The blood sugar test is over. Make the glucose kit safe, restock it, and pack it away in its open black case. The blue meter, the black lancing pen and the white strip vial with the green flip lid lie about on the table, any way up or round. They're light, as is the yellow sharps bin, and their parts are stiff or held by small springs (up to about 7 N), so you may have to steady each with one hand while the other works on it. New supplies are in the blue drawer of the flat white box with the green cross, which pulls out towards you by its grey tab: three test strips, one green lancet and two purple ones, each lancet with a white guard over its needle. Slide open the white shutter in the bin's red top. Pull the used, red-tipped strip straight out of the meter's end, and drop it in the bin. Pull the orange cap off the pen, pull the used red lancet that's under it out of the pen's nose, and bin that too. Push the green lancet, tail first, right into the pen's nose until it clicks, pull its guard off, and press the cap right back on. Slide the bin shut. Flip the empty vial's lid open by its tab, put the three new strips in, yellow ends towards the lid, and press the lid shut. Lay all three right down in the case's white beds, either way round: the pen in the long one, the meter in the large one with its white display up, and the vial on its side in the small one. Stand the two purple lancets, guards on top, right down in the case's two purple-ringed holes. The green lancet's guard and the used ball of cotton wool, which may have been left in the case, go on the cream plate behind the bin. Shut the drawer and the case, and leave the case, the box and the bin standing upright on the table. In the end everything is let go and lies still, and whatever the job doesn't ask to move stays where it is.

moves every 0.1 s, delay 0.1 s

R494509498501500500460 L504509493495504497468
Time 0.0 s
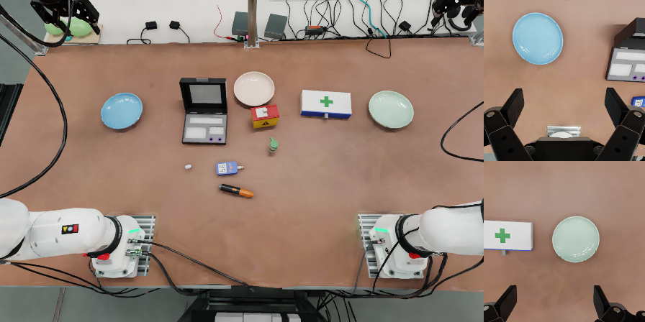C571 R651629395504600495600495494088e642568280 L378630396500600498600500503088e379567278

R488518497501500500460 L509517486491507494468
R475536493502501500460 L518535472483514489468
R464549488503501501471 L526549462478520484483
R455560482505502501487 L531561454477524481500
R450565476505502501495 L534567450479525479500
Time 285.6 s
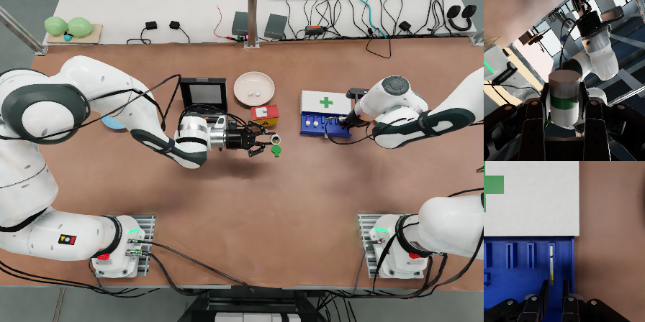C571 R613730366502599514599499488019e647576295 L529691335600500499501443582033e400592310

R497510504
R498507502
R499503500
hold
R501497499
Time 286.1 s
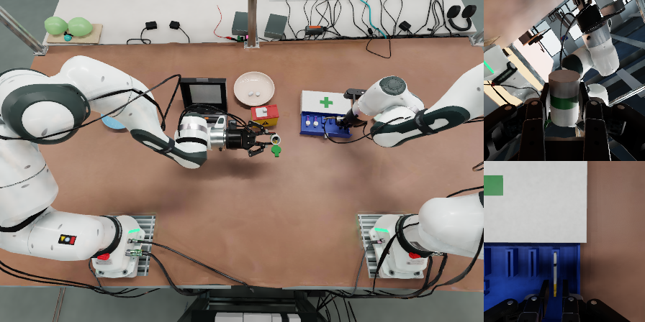C571 R612733367500599513599501488019e648578298 L529691335600500499501443582033e400592310

R501496499
R501496499
R501496499
R502496499
R502496499
R502496499
R502497499
R501497498
R501499497
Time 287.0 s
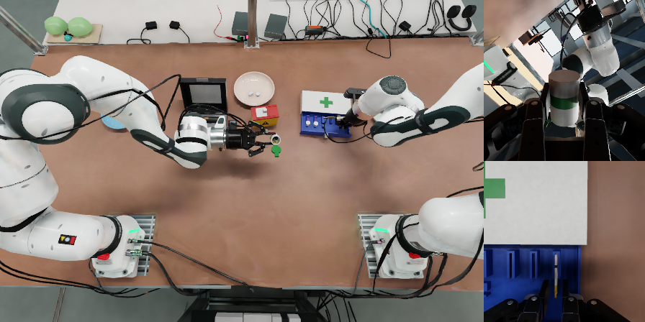C571 R612732367501599514599501488019e647577298 L529691335600500499501443582033e400592310

R501500496
R501500496
R500500497
R500500498
hold
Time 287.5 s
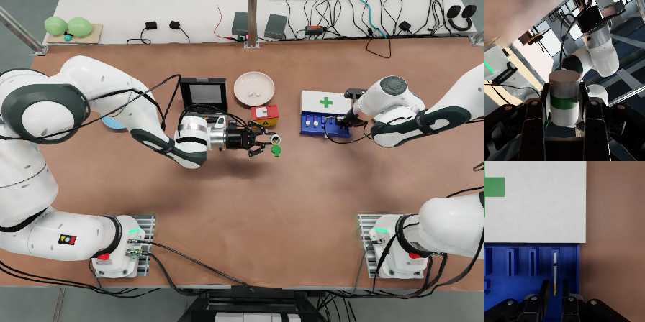C571 R612732367501599514599501488019e647577297 L529691335600500499501443582033e400592310

hold
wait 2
R500500500500500499480
R500500500500500499480
R500500500500500499482
hold
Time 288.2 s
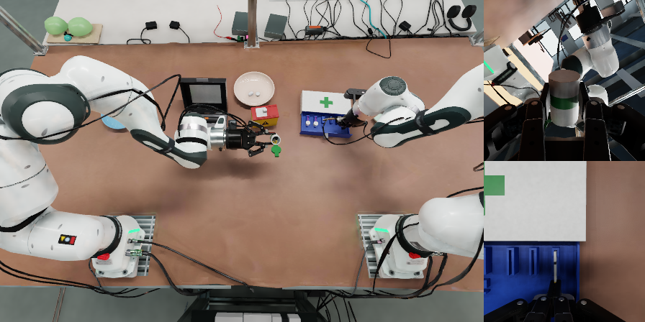C571 R612732366502599514599500488002e647577297 L529691335600500499501443582033e400592310

hold
hold
hold
hold
hold
hold
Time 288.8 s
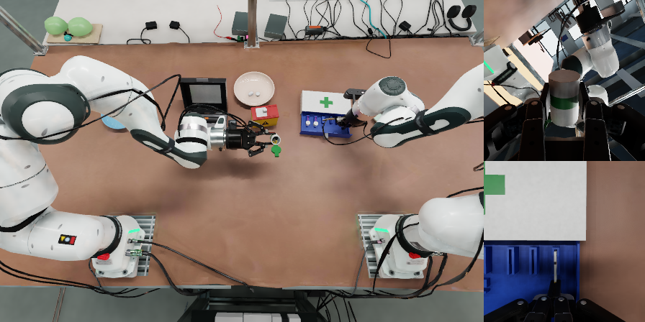C571 R612732366502599514599500488002e647576295 L529691335600500499501443582033e400592310

R500493499
R500485498
R498468493
R495452487498500501497
R485438479496499501497
R489449479496498499497
R483446475495498498497
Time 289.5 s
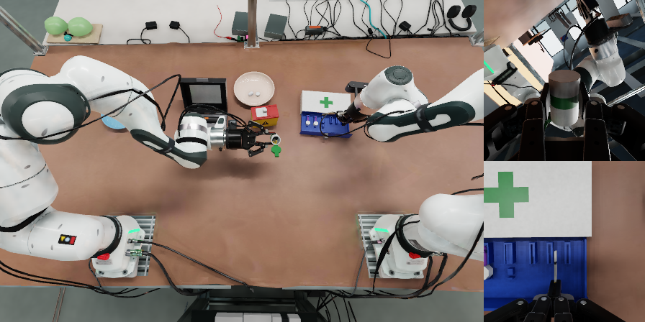C571 R607717364500599511599501487002e642570284 L529691335600500499501443582033e400592310

R488463479496498499497
R477453478495498500497
R469443476494497501497
R457431473492497501497
R447422472492496501497
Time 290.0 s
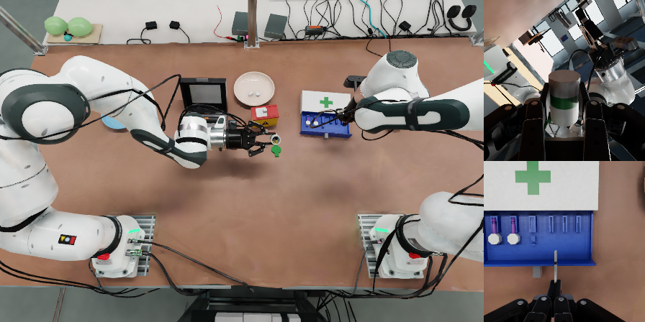C571 R597698353504600500599496488002e628565261 L529691335600500499501443582033e400592310

R437421471491496502497
R432425469490495504497
R428434466487496506497
R423442465485497507497
R416454463483498508497
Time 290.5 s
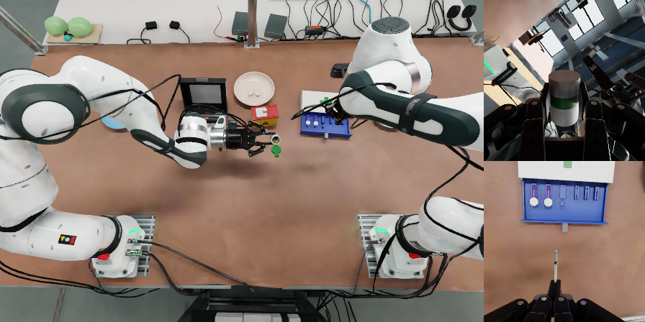C571 R576672338509599488599490492002e622565248 L529691335600500499501443582033e400592310

R410462461482498509497
R403477458480498510497
R399489456477498511497
R402502458476498512497
R407511463476497511497
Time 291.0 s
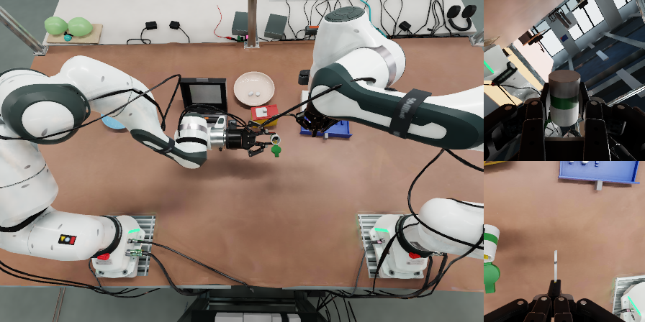C571 R550666322510597476599489495002e623566258 L529691335600500499501443582033e400592310

R421517477477498511497
R432522488479498511497
R451521504483500510497
R467518515488500509497
R477509516492501508497
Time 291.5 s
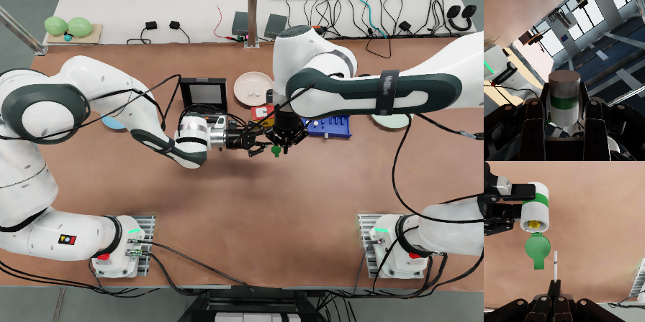C571 R532675315507591459600492499002e627572285 L529691335600500499501443582033e400592310

R482501513495501507497
R483496509496500506497
R484495507498500506497
R485496506497500505497
R487497506497500505497
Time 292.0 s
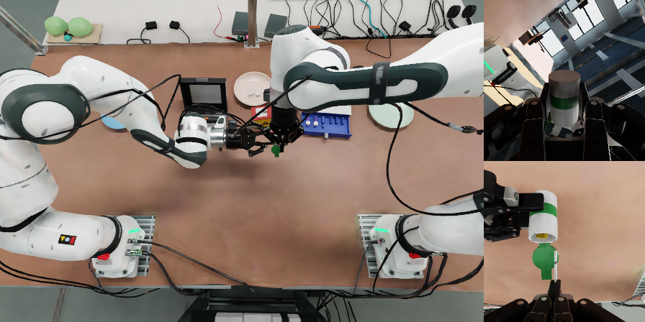C571 R530675317505591458600494499002e627575292 L529691335600500499501443582033e400592310

R489498506497500505497
R491500504497500504497
R494501502497500503497
R496501500498499502497
hold
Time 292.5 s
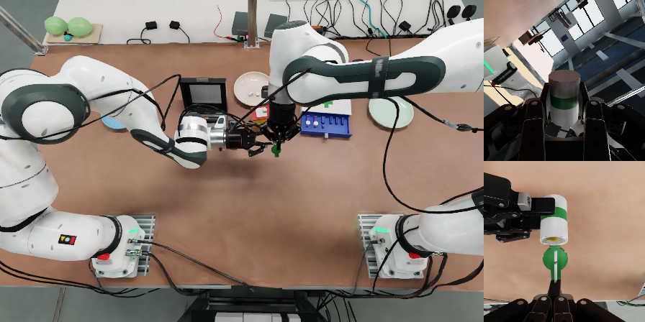C571 R528675318501589455600497497002e627576294 L529691335600500499501443582033e400592310

hold
R501499499
R502498500
R503499500
R503499501
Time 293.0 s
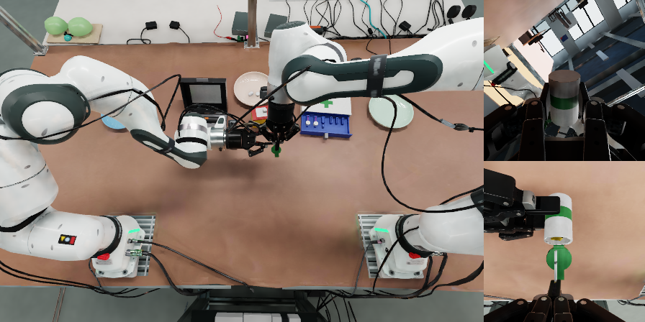C571 R527675318501589455600498499002e627577295 L529691335600500499501443582033e400592310

R503499501
R503499501
R503499501
R503499501
R503499501
R503500500
R503501500
R503501499
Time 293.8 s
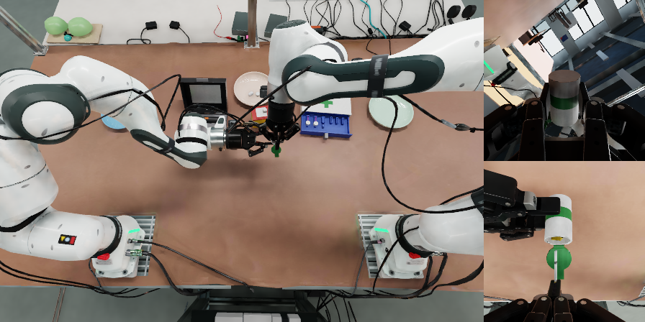C571 R527674318501590456600498499002e627576294 L529691335600500499501443582033e400592310

R503502499
R502502498
R502502498
hold
hold
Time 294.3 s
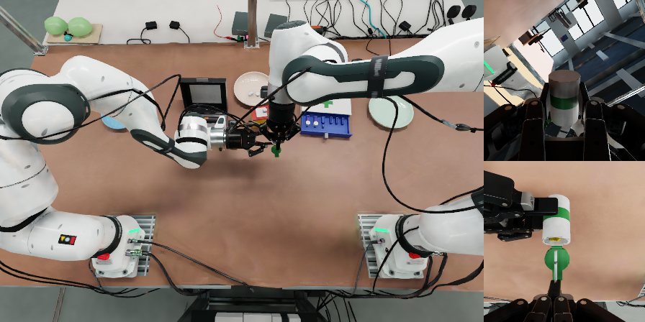C571 R528675318502590456600498499002e627576294 L529691335600500499501443582033e400592310

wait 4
R499501502500501502498
R498503505500502504498
R498506507500502504498
R498508507499502504498
R497510507498501503498
R496513509
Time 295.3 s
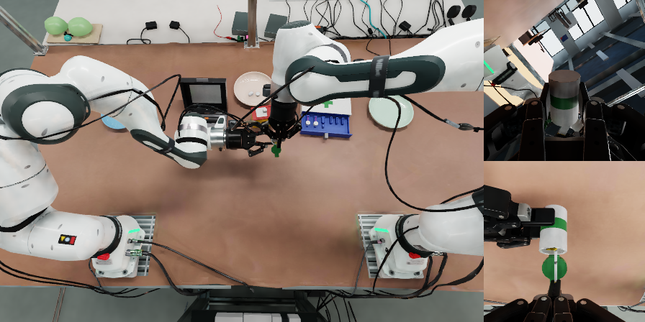C571 R529677321499590457600500498002e628576294 L529691335600500499501443582033e400592310

R494515510
R494518512
R495518511 L501500498
R495516510 L502499496
R495514510 L503497496
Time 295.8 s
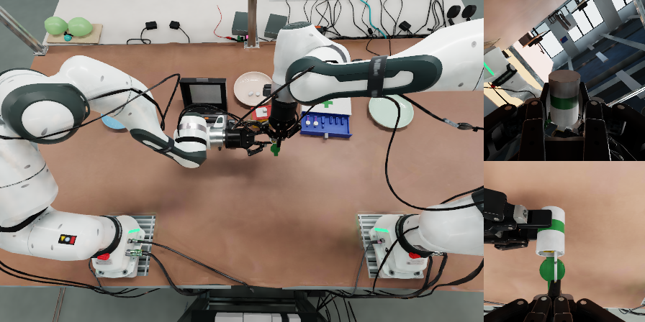C571 R529679322498590456600501498002e628577295 L528691336600500500500443582033e400592310

R494511509 L502499496
R493508507 L500501499
R493505505 L499502500
R493502502 L499503500
R494500500 L499502501
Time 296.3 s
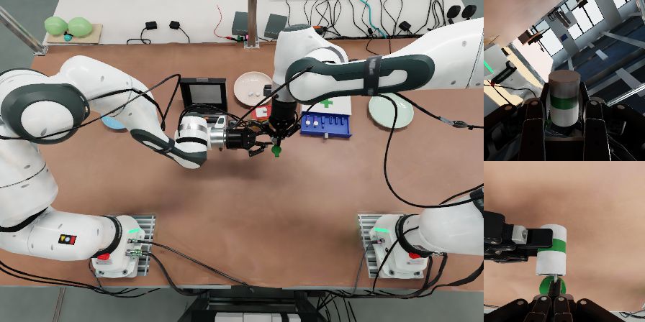C571 R529682325497590456600502498002e628579298 L529690335600500499500443582033e400591310

R496498499 L500502501
R498498499 L500502502
R500498499 L500501502
R501498499
R501498499
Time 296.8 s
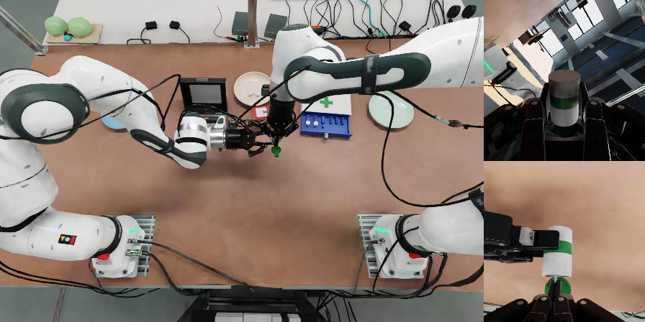C571 R527682325497589455600503498002e628580300 L529690335600500499500443582033e400591310

R502499499
R502499499
R502499499
R502499499
hold
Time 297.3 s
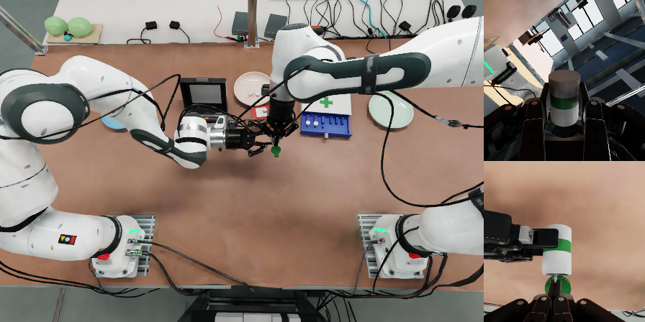C571 R527682325497589455600502497002e628580300 L529690335600500500500443582033e400591310

hold
R501500499501500499514
R501500499501500500512
R501500499501500500512
hold
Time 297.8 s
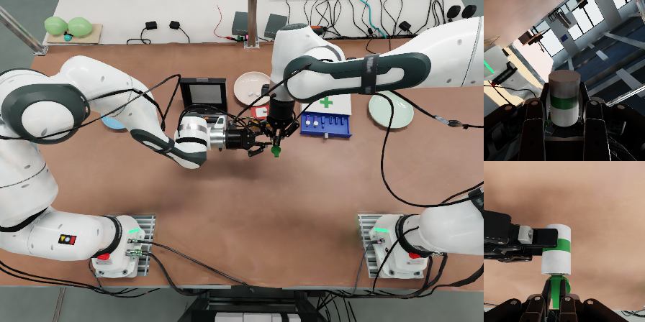C571 R528682325497589455600502497014e628580299 L529691335600500499500443582033e400592310

hold
hold
hold
hold
hold
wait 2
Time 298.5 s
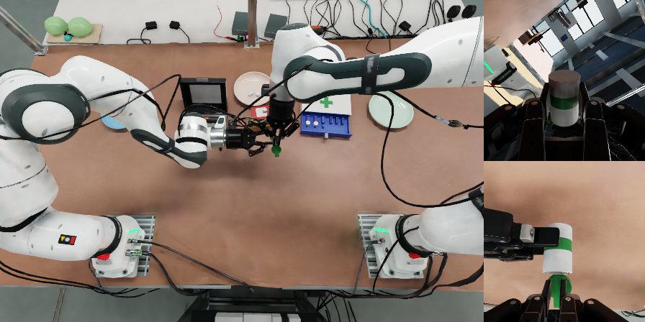C571 R528681325498590456600502498014e628580299 L529690335600500499500443582033e400592310

hold
hold
hold
R500488497 L500501500494501500490
R499476493 L500501500489501500490
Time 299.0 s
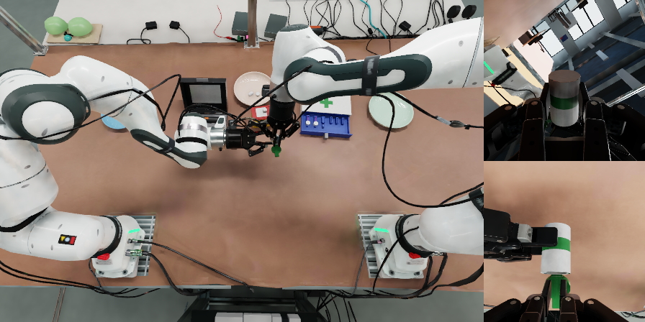C571 R528681325497590456600502497014e628578296 L529691335600500499501444583033e400592310

R491463479506496501492 L499501501479500501490
R483453464511492501492 L499501502471500501490
R480460455522489499492 L499501503466500501490
R483472452530489496500 L499499503464499500490
R502485473532498496500 L499499503468499500490
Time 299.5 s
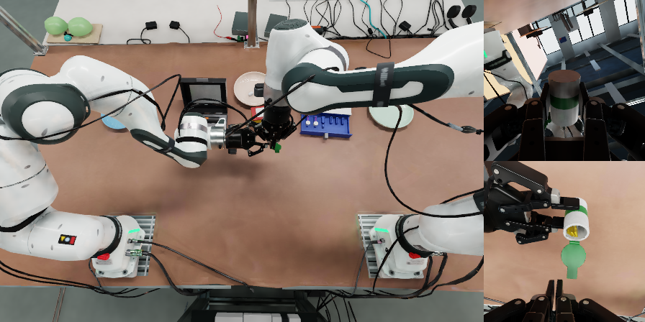C571 R520669312500597475600502509006e626571280 L529692335600503498502476597033e400591310

R521493497531506497500 L499499503471499500490
R529496515523511499500 L499499503478499499490
R530494525517511501500 L499499503483499499490
R519492521510507502500 L500499503489499498490
R507489512504503503500 L500500503493499498490
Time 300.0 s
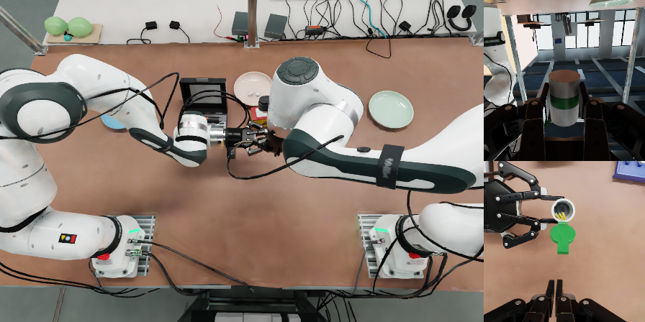C571 R528670314503600500600497499006e622565253 L528691335600504498502497600033e399591310

R497489505500501504500 L500500502495499498490
R492489501498499505500 L500500502496499498490
R490490499497499505500 L500500502496499498490
R490490498497498505500 L500500502497499498490
R492490498498498503500 L500500502
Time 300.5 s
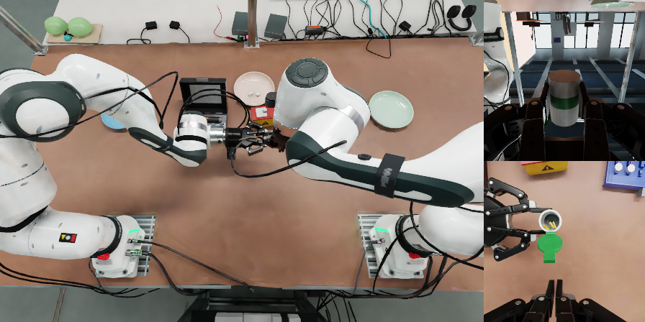C571 R529670315502600501600498497006e621565247 L528691336600503499501501600033e398592311

R493491498
R495493497
R497495496
R500498497
R502500498
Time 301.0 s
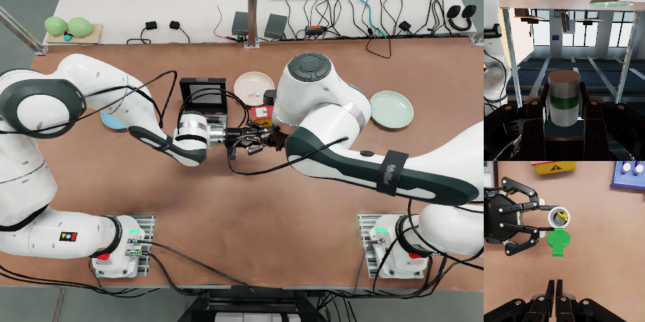C571 R527667315500600500600500499006e621565247 L528691336600502499501502600033e397593313

R502500500
R502501500
hold
hold
hold
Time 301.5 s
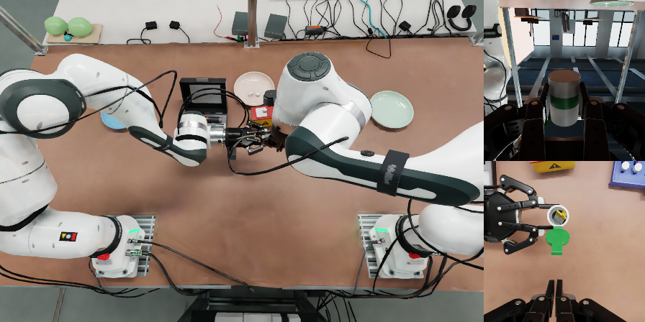C571 R528667315500600500600500499006e621565247 L528691336600502499501502600033e397593313

hold
R500507505500500500493
R501513509500500501493
R501519513499500501494
R500525517
R498523521
R495518524
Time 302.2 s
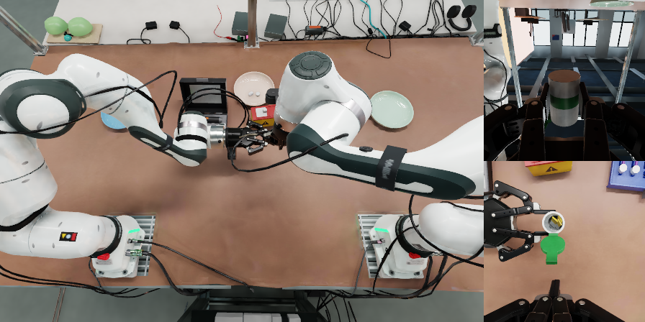C571 R530670319501600500600499499000e622565251 L529691336600502499501502600033e397593313

R492509525
R490502525
R489499528 L500498499
R491500530 L502496496
R492505528 L502496496
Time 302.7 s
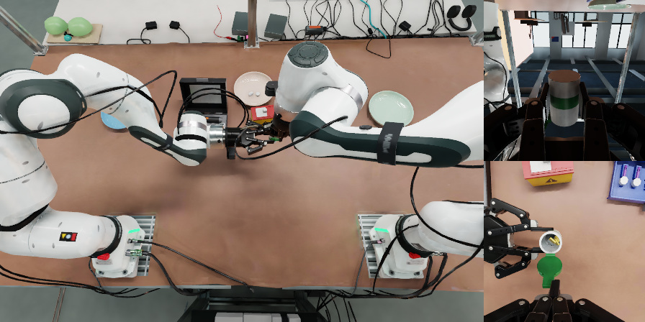C571 R530671329500600501600500500000e625566265 L529692336600503499501502600033e397593312

R492510526 L500496499
R492516522 L498498502
R491521519 L497499503
R490524513 L497500503
R489526509 L497500503
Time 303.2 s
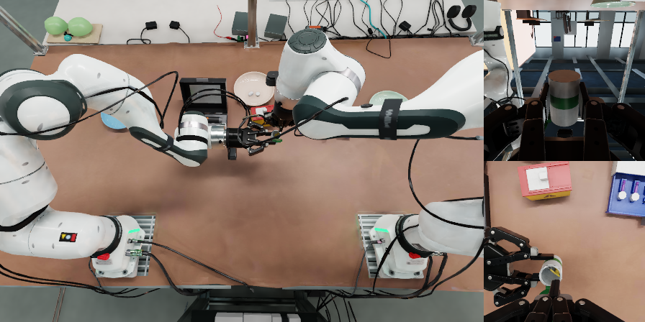C571 R531675336501600499600499499000e627568275 L529691335600502498502501600033e398593312

R487525504 L497500503
R487523502 L497501502
R487521500 L498501501
R489520500
R490517500
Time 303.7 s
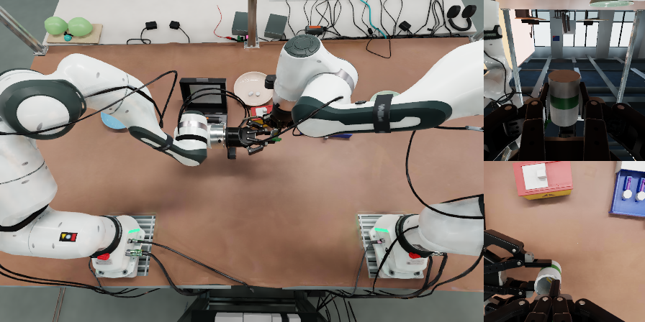C571 R530681337501600498600499499000e627570282 L528691336600502499501501600033e397593312

R491514500
R491512500
R491511499
R492503494
R495494489
